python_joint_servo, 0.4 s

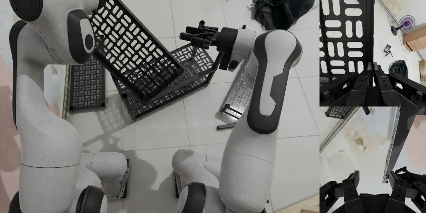R joints -15 -38 -6 -130 76 93 70, 408 -130 658, 36 91 -18, -80 40 45, 55. L joints 4 -35 -8 -110 -18 126 -87, 483 111 741, 76 -24 -60, 32 -67 67, 4. Camera -50 -39 1190, 35 0 -94, 1 -100 1
right.servo_j([-0.255, -0.664, -0.108, -2.276, 1.324, 1.619, 1.227])
right.gripper.move(0.055)
left.servo_j([0.064, -0.615, -0.147, -1.914, -0.312, 2.204, -1.513])
left.gripper.move(0.004)

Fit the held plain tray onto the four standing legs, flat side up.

right.servo_j([-0.178, -0.559, -0.044, -2.151, 1.419, 1.606, 1.347])
left.servo_j([0.082, -0.630, -0.162, -1.930, -0.329, 2.217, -1.525])
left.gripper.move(0.000)
